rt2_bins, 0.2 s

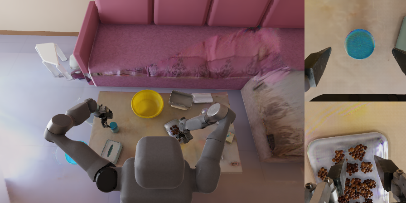R 385 -216 45, 0 0 -100, -51 86 0, 44. L 466 358 172, 0 -32 -95, -100 3 0, 87. Camera -83 28 1523, 49 0 -87, 2 -100 1

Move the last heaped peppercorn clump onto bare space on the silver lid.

0 129 128 129 128 128 128 122 128 128 128 128 128 128 1
